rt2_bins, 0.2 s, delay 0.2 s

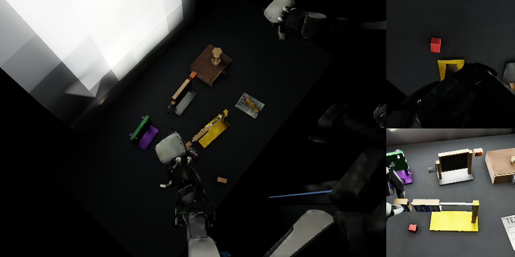R 410 -369 191, 9 18 -98, 89 -46 0, 30, tips -48 -100 66, -48 -44 71, -30 -74 2, -42 -74 -12, -52 -71 -29. L 390 182 112, -8 -56 -82, 99 -14 1, 14, tips 12 -89 76, 12 -48 77, 18 -73 14, 36 -72 6, 55 -70 -2. Camera 239 317 1011, 19 -21 -96, -76 -65 0

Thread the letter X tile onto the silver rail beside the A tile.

0 128 128 128 128 128 128 160 128 128 128 128 128 128 128 128 128 128 128 128 128 128 128 128 124 128 128 128 128 255 128 128 128 128 128 128 128 128 128 128 128 128 128 128 128
